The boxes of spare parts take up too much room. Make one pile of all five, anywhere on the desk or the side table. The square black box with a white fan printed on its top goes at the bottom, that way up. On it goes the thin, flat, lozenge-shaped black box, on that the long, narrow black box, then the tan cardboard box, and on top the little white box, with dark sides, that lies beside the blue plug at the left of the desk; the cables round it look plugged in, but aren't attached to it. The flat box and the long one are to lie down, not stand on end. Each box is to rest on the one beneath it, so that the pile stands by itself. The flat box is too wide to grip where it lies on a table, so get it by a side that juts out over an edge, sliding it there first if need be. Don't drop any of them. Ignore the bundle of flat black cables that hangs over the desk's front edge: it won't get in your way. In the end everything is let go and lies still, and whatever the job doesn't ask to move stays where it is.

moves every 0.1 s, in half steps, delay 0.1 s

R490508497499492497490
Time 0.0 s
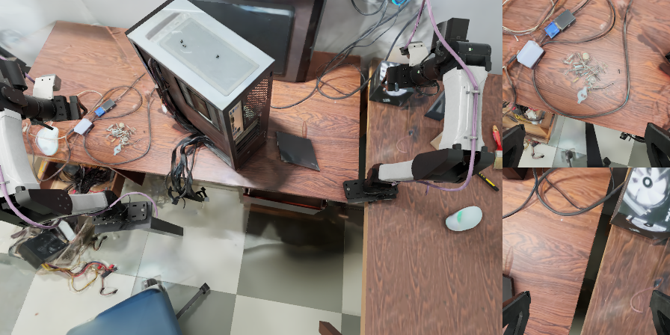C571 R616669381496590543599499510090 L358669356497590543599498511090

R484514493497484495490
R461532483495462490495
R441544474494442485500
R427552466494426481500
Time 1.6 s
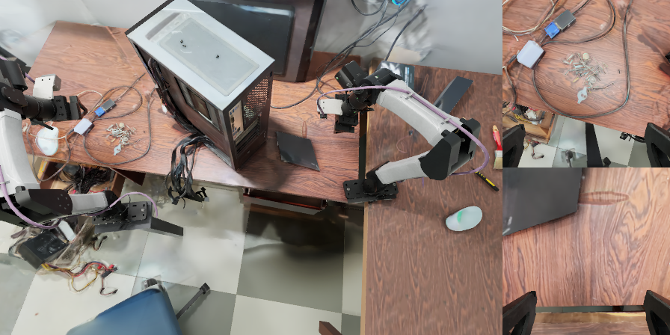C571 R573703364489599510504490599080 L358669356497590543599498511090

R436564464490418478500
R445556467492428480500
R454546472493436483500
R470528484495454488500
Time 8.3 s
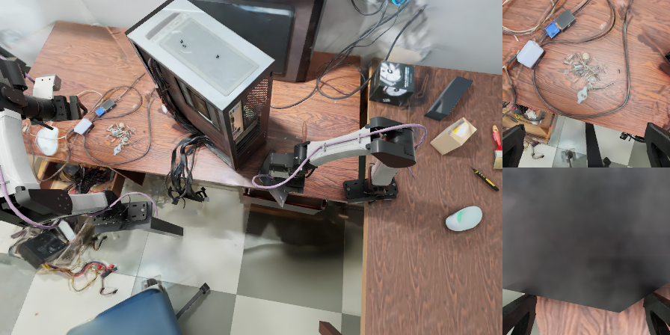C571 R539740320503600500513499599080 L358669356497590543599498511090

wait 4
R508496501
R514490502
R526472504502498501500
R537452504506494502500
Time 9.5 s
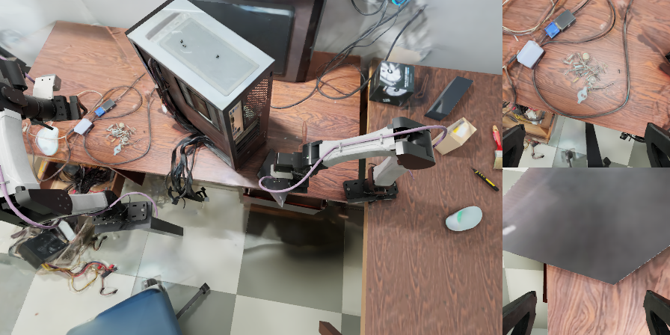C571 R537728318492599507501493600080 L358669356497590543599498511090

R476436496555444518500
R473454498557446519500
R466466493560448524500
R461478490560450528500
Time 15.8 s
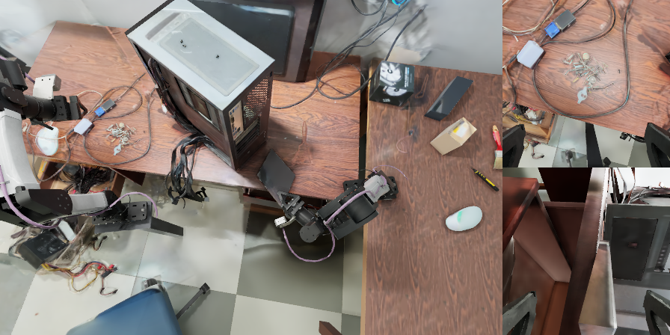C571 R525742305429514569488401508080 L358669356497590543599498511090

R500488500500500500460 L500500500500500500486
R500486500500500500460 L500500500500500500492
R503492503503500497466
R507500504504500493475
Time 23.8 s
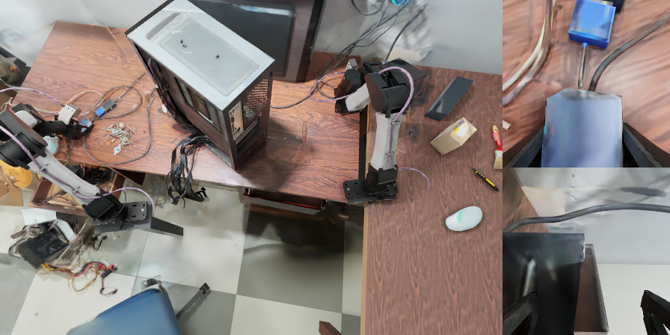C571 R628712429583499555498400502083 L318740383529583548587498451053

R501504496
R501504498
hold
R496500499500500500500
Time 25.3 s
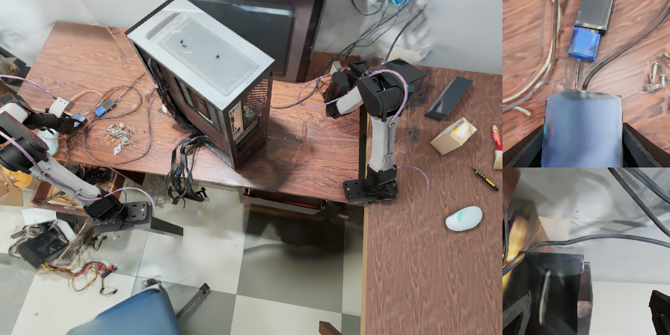C571 R611710429574501567497400505089 L322724382525585545587500451053

R499376451498474525500 L676446463479508500490
R514376452496474530500 L669462446477506501490
R545410464491482539500 L653460432479502506490
R576450474482490543500 L644456427482502509490
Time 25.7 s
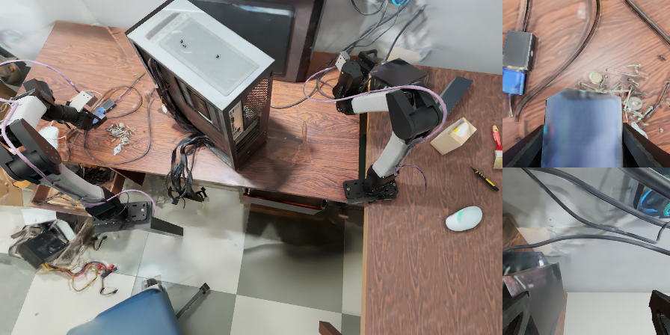C571 R610687422565506576508400500089 L350715377526590534583497444053

R602496489478502548500 L639454417484502511490
R609512502481508553500 L636456412486502512490
R605516501488514557500 L635464407487506513490
R606510492493518561500 L634470405488508511490
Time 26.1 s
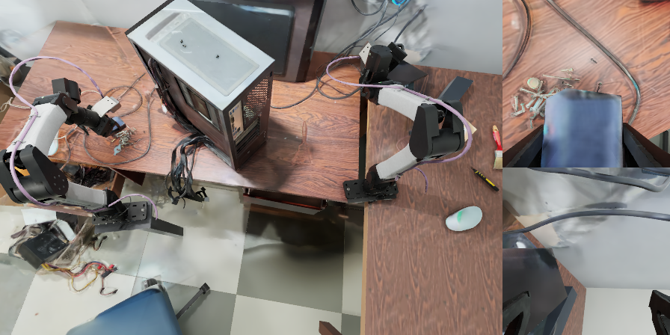C571 R629683421565524572529405506089 L373708364521594527578500438053

R600502482499522563500 L632476404491514510490
R597498475500524563500 L632480406493516508490
R589500466503528562500 L633484409496520507490
R580504461503530562500 L633488409499522504490
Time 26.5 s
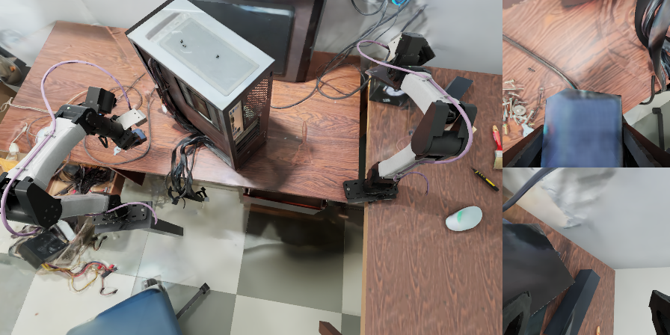C571 R649683419566543562555416500089 L397704349518596520568503426053

R573510456503532562500 L629492407500522500490
R569516455503532562500 L626494404501522498490
R567520455505534561500 L616494397502522494490
R564522453508536559500 L612494389502524492490
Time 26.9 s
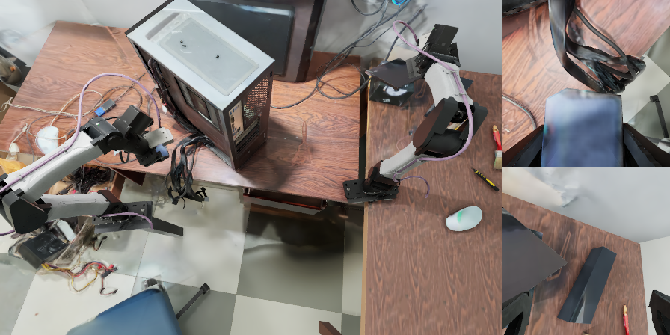C571 R665683413562559551574434486089 L419704333519597516551504414053

R562526459509536557500 L605494383504522489490
R560530465511538558500 L604494380504522487490
R566538473511538556500 L612498387505516485490
R568544478513540557500 L623504395504510482490
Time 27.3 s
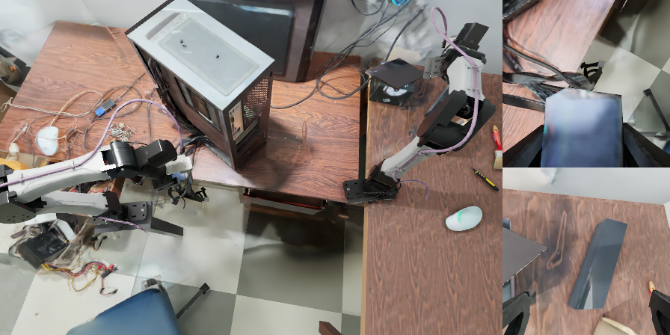C571 R679688407555573541583456467089 L436704312525596513532505405053

R572556486514538553500 L644508419505500478490
R573562494516536549500 L668498437505492472490
R572566505515532545500 L687492468507482466490
R572566513514530540500 L695492488505478464490
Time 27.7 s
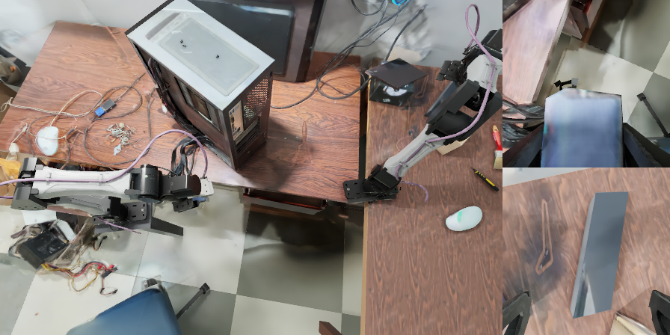C571 R694698405545583534582478447089 L454709297528595513526506404053

R561552513514524534500 L695496507505474464490
R549540510514522528500 L696498513507474466490
R530520505512516521500 L694500517507474466490
R517506506510510516500 L692504518507474466490
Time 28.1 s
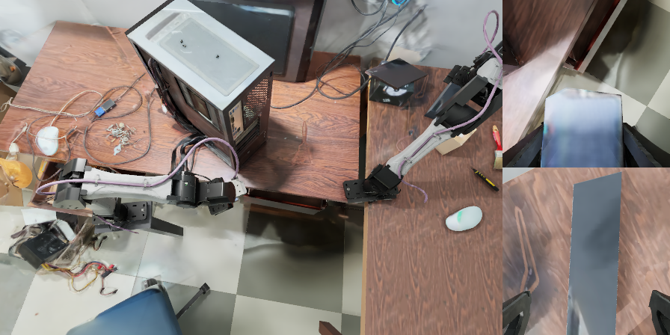C571 R706710406536587533576493436089 L482713298536591520537506407053

R504496506507506511500 L676518534505472470490
R499490504504504508500 L664532551504472474490
R494490500502502507500 L635550577504472480490
R494490498 L608562602503472484490
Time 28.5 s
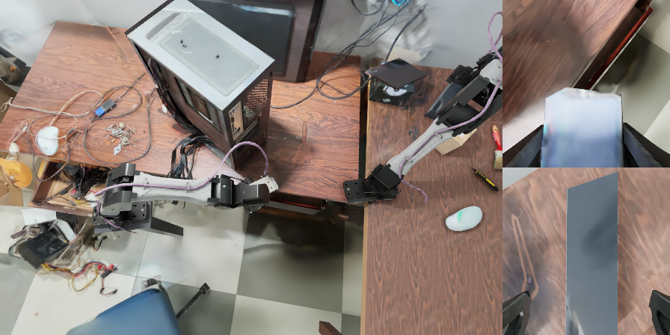C571 R708711407534587534574497433089 L509719303543586527548503412053

R494492498 L575560611504472489490
R494492498 L559550603503476490490
R496494499 L545530569503484490490
R499496497 L538514540501492490490
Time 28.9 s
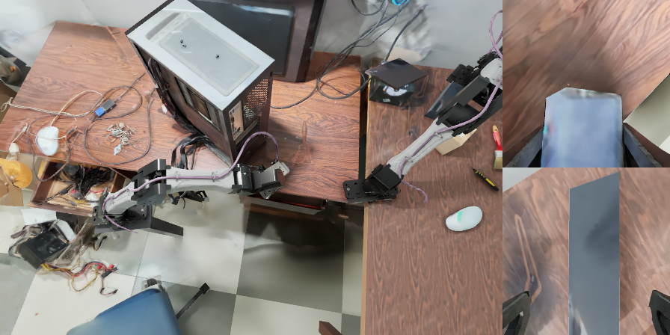C571 R708710407533588535574498433089 L519731319540585534560503420053

L528502518501496492490
L527494507501498492490
L523494506501498492490
L518498504502498494490
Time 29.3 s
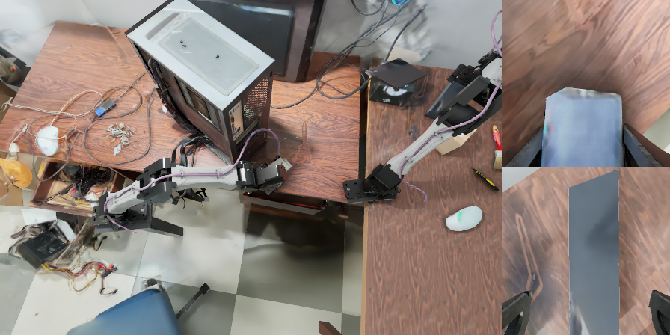C571 R708710406532588535574499433089 L521732322541585535562503421053

L513504504
L513502504
L513502504
L511498504
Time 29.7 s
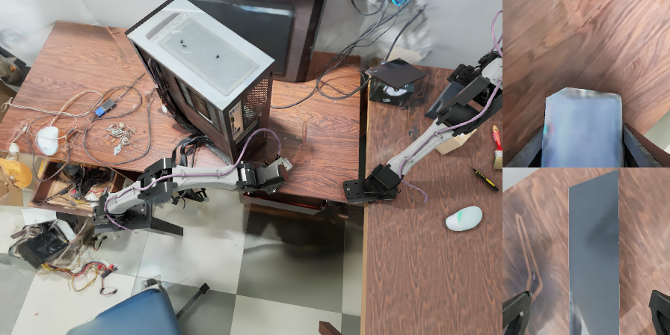C571 R708710406532588535574499433089 L522732322541584535562502422053

L508496502
L504494501
L502496501
hold
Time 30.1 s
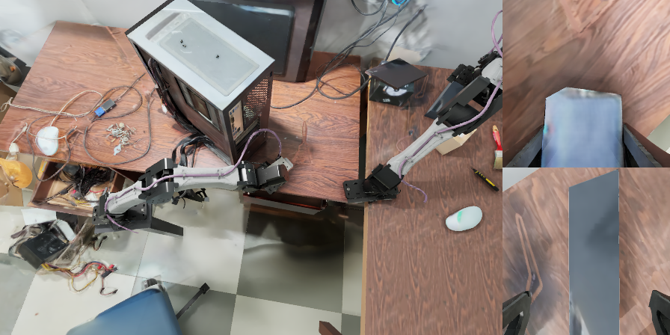C571 R708710406532588534574499433089 L523732323542584536562502422053

hold
R506514502 L501508498
R511528504 L500518500
R520566509 L500532500
R527600513 L496548499
R525616514 L492556498
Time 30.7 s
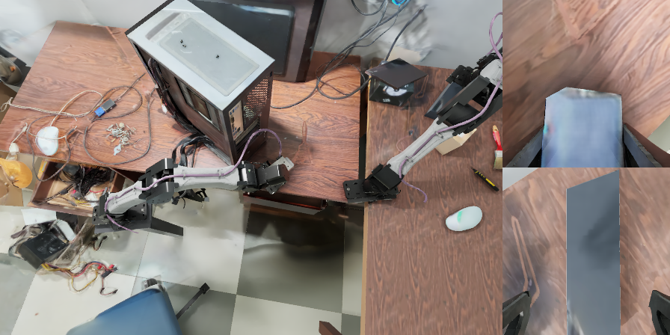C571 R710714408533588535574499432089 L524732323544582536563501422053

R521616513 L489558496498500506490
R513580511 L489546496
R511548510504496495500 L490536497
R508522507504496495500 L490528497
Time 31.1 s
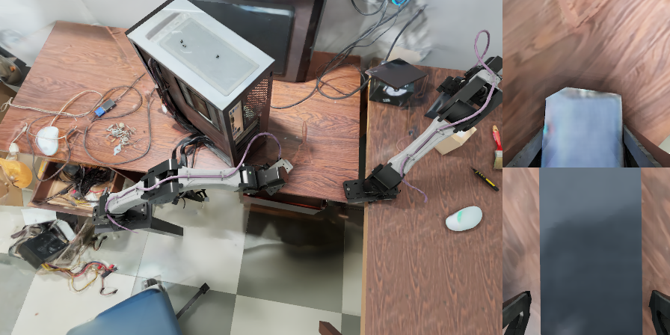C571 R712731409531589533573500432089 L524737323544582536563501422053

R504516506503496497500 L490528497
R500518500 L489528496498502506490
R497520495 L487528496498502506490
R497516495 L487526496498502508490
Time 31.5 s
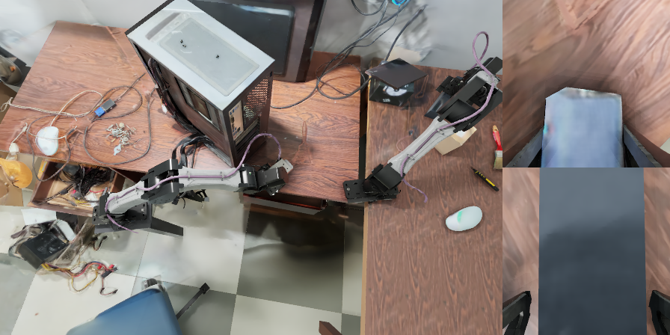C571 R714732411533588536574500433089 L525738323545582536563500422053

R497514495 L486526498498502508490
R496514494 L489520496498502506490
R496514494 L489516496
R496514494 L490514497
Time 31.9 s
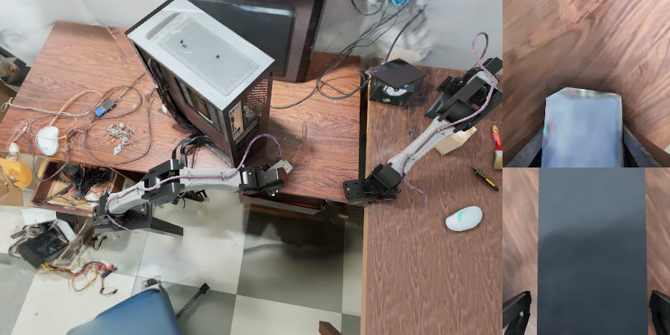C571 R714732411533588536574500433089 L524739323544582536563500422053

R496512494 L489514496498500506490
R497506495 L487514496498500508490
L487514496498500508490
L487512496498502508490
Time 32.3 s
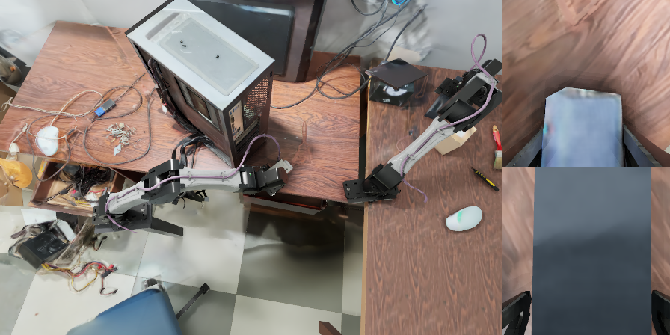C571 R713734410532588535575500433089 L525739323545582536563500422053

L487512496498502508490
L489512496498500506490
L490512497
L490510497
L490510497
L490510497
L490510497
L490510497
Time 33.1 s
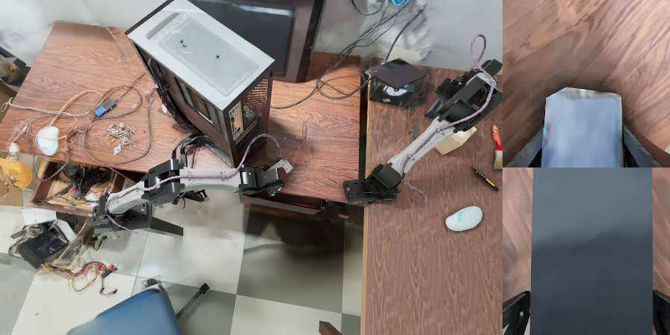C571 R713734410532588535575500433089 L525739323545582536563500422053

L490510497500500506490
L490510497
L490510497
L490510497
L490510497
R502498501500500500460 L490510497498502506537
R500498500500500500460 L492510498500502506537
R500498500500500500460 L494508498499502504532
R500498500500500500460 L501504496
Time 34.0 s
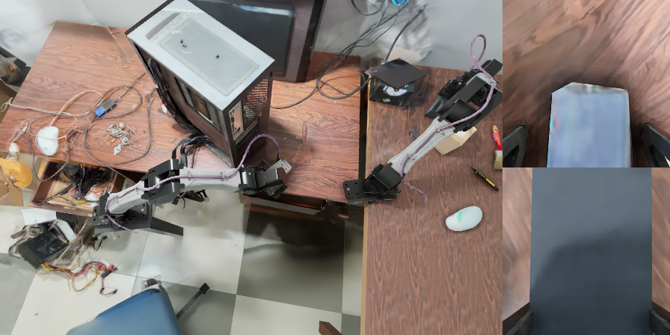C571 R713734410532588535575500434058 L523740324543582537564501423087

R500498500500500500460 L504504495
R499500502500500500460 L504504495
R499498502500500500460 L504504495
R500498500 L504504495
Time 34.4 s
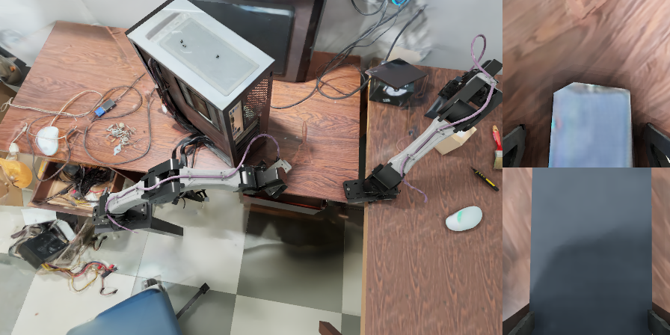C571 R713734410532588535575500433057 L523740324543583537564502423088

L504504495
L504490495
L504476495
R500486500 L502440492
R500472500 L501402490
R497436501 L497376465501508498500
R495400503 L500350443503512490500
R485356508 L500332422504518480500
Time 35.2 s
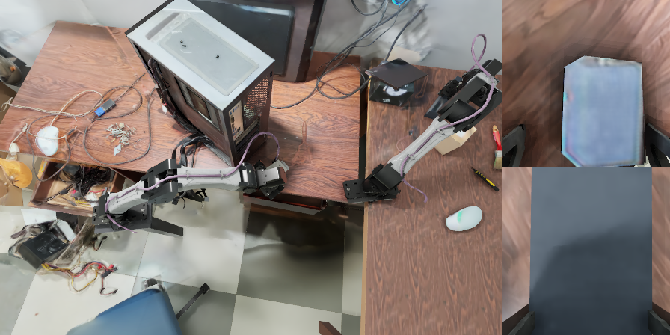C571 R712733409530589533575500433057 L517739322532588534563507422089

R479316518507500492490 L506320403504522470500
R470284528513502485490 L494324403503524465500
R455256540517502480490 L486334413502524463500
R428250546519502479490 L470352431502526463500
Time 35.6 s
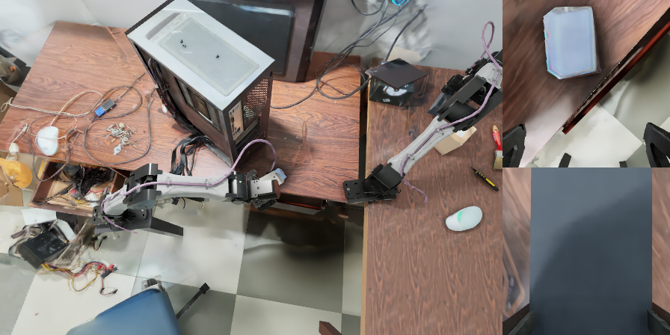C571 R707724408523594526575500434057 L508727307532590529553509416089

R407260547522502478490 L464360442500526460500
R381306541521504482490 L458368448499528458500
R364350538518506485490 L460370449498530455500
R360390536518508485490 L461374452496532454500
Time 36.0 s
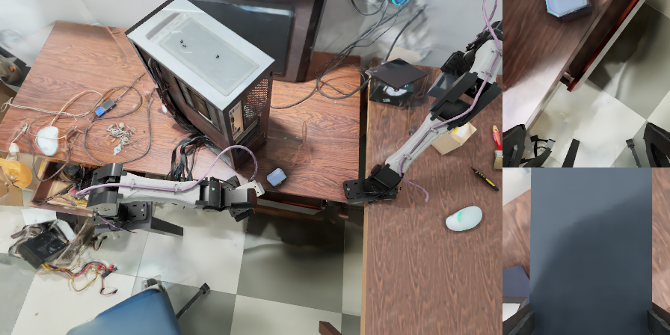C571 R691701416525592529577499436057 L490719298533591524543508410089

R360418536517510487490 L465378453496532454500
R369438535518512485490 L476386458496528454500
R381442541523516482490 L485394462497526457500
R407444539527516481490 L507404471497520457500
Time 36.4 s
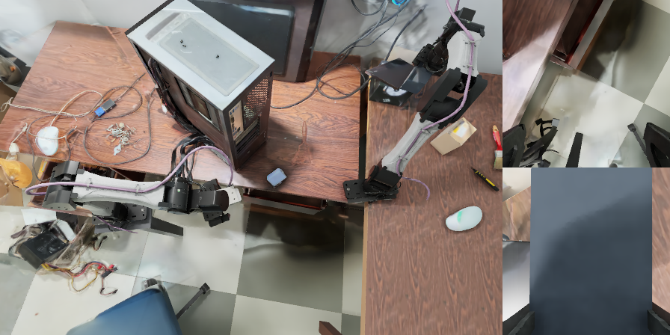C571 R663701420523594525579497438057 L474712292538591516531504405089

R432442541531516481490 L524412478498516460500
R460442533528514484490 L539418483498510461500
R479446525526514485490 L549422486500508462500
R494444519523510488490 L552422490500506462500
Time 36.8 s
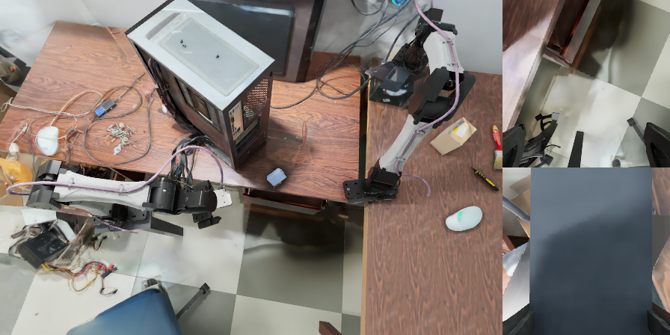C571 R650703424527593526577496436057 L469710290540591513525502403089

R501442515523508488490 L551422491500504462500
R504438514520504490490 L551422491500504462500
R504438514520504490490 L553422492500504462500
R506438515520504490490 L551426493499502464500
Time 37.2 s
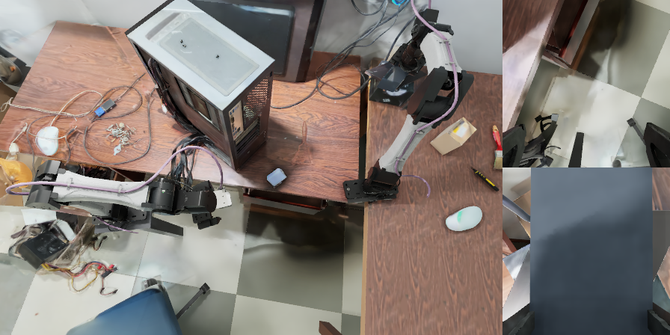C571 R649704424528592526575496434057 L469709289543590512524502403089

R504436514520504490490 L546442496499502470500
R506440515520502490490 L537460497499500479500
R508444513518502489490 L528474497499500485500
R511458512515502492490 L517484499499500491500
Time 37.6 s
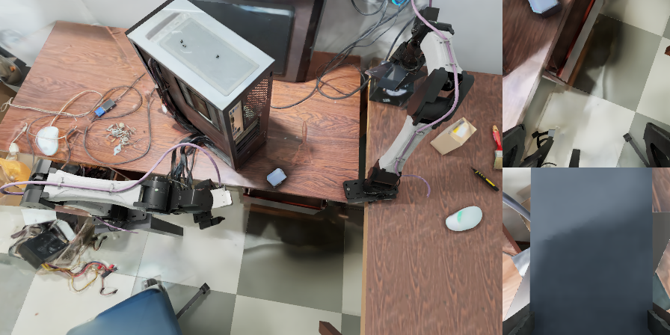C571 R648700425530591529575497434057 L474702289553584511523499403089

R511478510508504494490 L509492499
R508498507 L504496499
R504506506
R504506506
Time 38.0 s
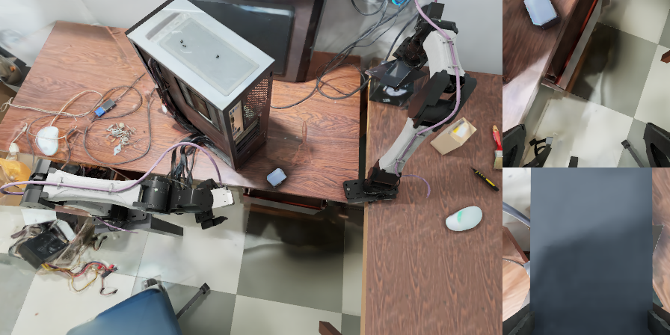C571 R649696425533588534574498433057 L476700289556582511523498403089

R502506507 L497504501
R502506507 L497504501
R502506507 L497504501
R503506505 L497504501
R503506505 L497504501
R501506504 L497504501
R499506504 L497504501
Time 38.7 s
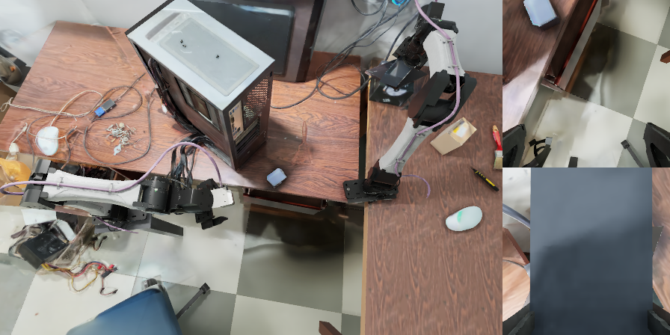C571 R649696426533588534574498432057 L476700288556582511522498403089

R499504502 L497504501
L497504501
L497504501
L497504501
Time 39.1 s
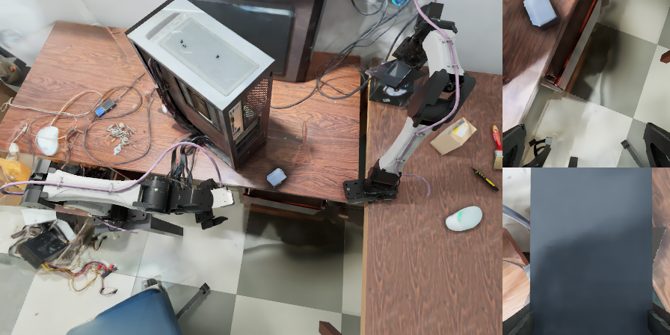C571 R650696426533588534574498432057 L476700288556582511522498403089

L497504501
L498504499
R499514497
R498530499
R499544497
R497556495
R497552491
R498540493
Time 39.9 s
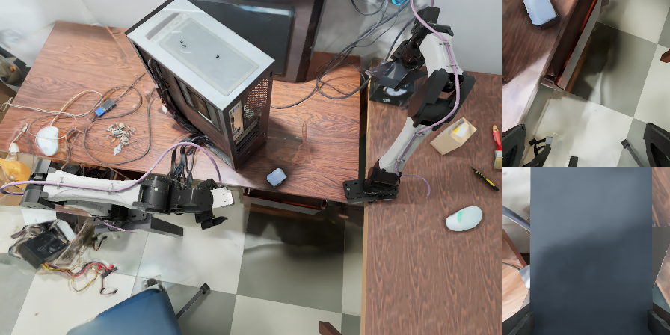C571 R650701427533588534574498432057 L476700288556582511522498403089

R499528496
R499522496
R498518493
R498518493
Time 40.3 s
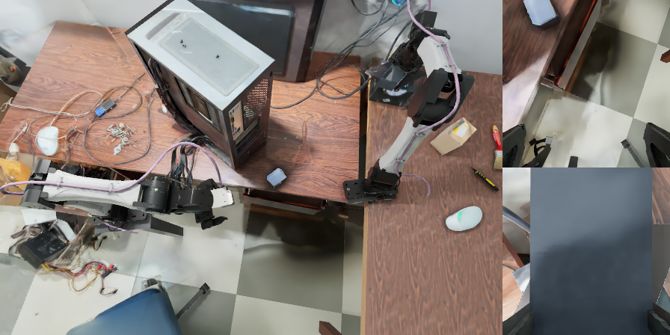C571 R650703427533588535574498432057 L476700288556582511522498403089

R497518491
R497518489
R497518489
R498518487
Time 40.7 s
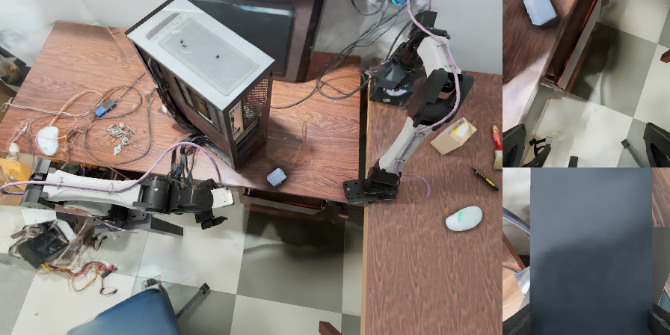C571 R650703427534587535574499432057 L476700288556582511522498403089

R497516489
R496508492
R496504492
R498504493
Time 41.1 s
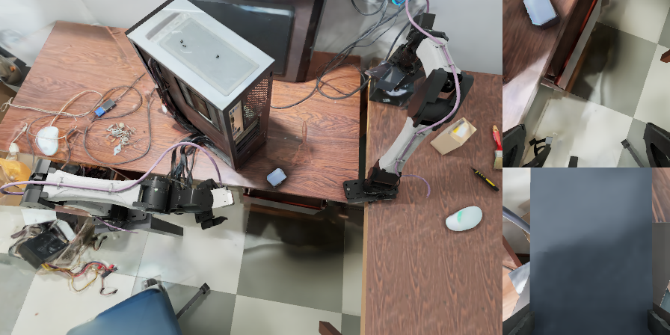C571 R650705427533588534574498432057 L476700288556582511522498403089

R499502491
R498502493
R498502493
R498500493
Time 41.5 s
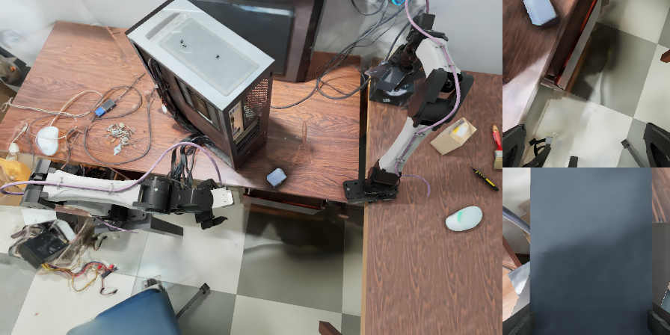C571 R650705427534588535574499432057 L476700288555582511522498403089

R498502493
R498500493
R498500493
R498502493
R498502493
R498502493497498501534
R497502495498498499534
R497502495497498501528
R497516497
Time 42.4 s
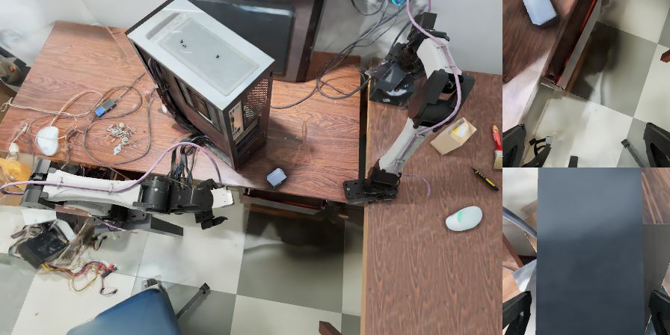C571 R650703427534587536573499432089 L476701288555583511522498403089

R497526497493498502500
R497526497493498502500
R497526497493498502500
R498520499495500503500
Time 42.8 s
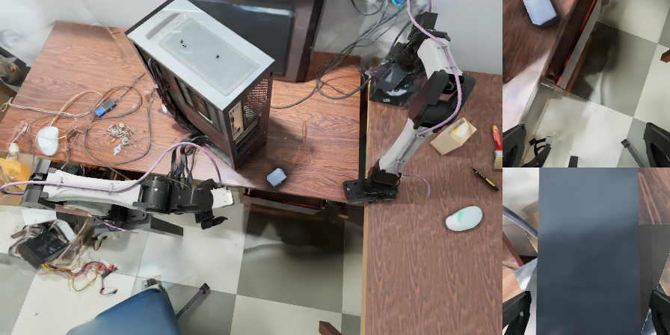C571 R650703426534587536574499432089 L476701288555583511522498403089

R495502496
R492484493
R489434484
R487386477
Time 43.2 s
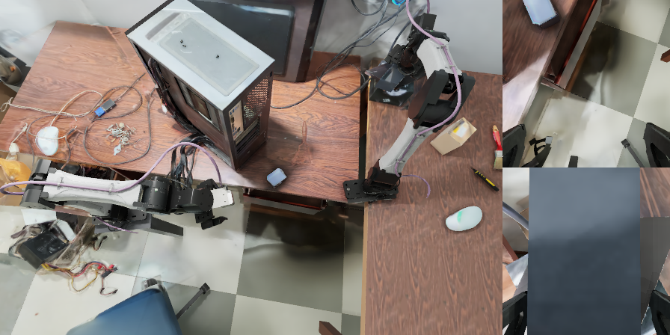C571 R649704424533588533574497433089 L476701288555583511522498403089

R515378446504502499500
R543392407507506498500
R567420372505508497500
R587438362505508497500
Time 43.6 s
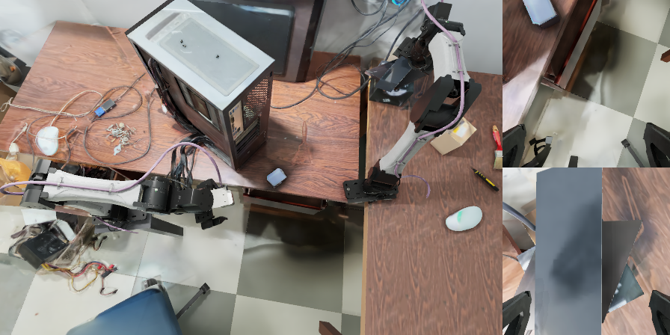C571 R652690417534588533573498431089 L475701288555583511522498403089

R588460371506506496500
R583478380506502496500
R579498387508498496500
R582504396513498494500
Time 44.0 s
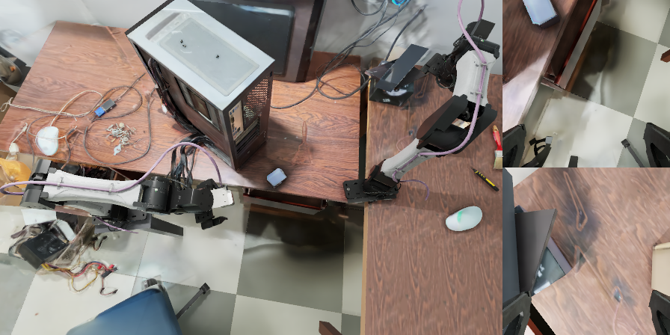C571 R668687393538588529566496425089 L475701288555583511522498403089

R581518406515496492500
R580528415516496490500
R577536424516494489500
R578538429517494487500
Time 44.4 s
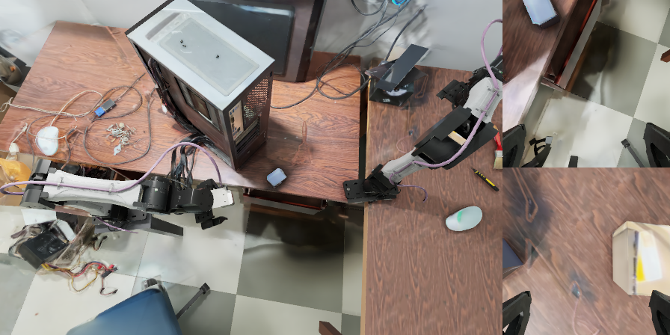C571 R681696372538589526562497421089 L475701288555583511522498403089

R570528445518492485500
R567516457518492483500
R552496481518490483500
R539488496516490484500
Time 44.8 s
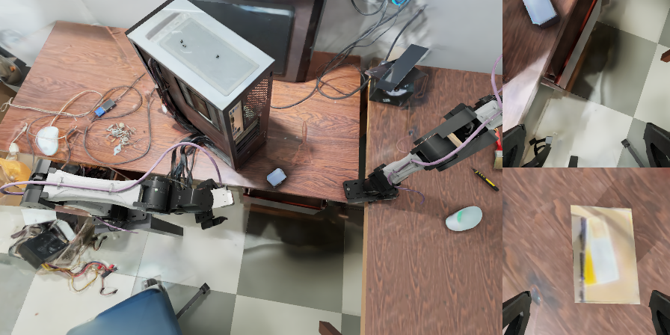C571 R691706358539588527560499420089 L475701288555583511522498403089

R524482510513490487500
R514484515509492490500
R508486513509494492500
R507488511508496494500
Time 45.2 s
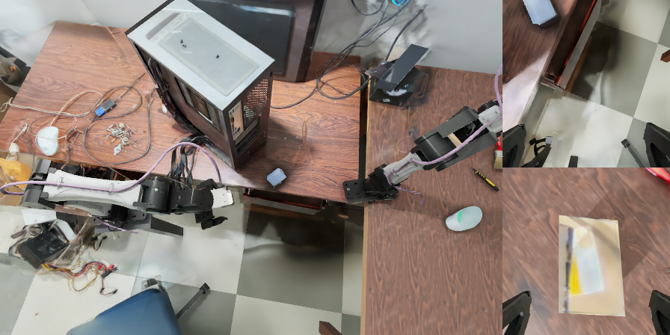C571 R694705357542585531562498421089 L475701288555583511522498403089

R505490510508498494500
R505488510508498496500
R506488508506498496500
R504488506506500496500
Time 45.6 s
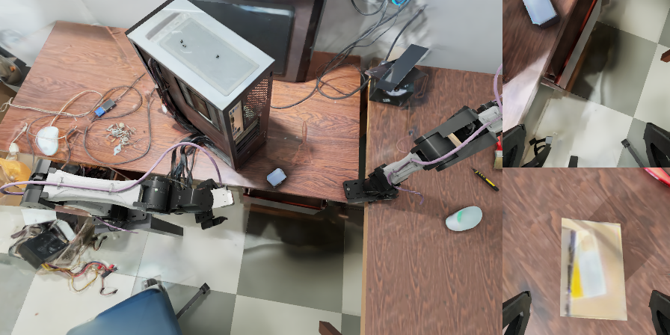C571 R694705358542585533563499422089 L475701288555583511522498403089

R503488503
R502492501
R501494498
R499496497
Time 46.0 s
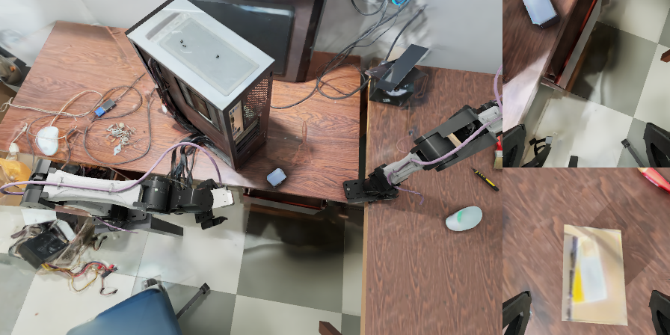C571 R695704359543583535563500422089 L475701288555583511522498403089

hold
hold
hold
hold
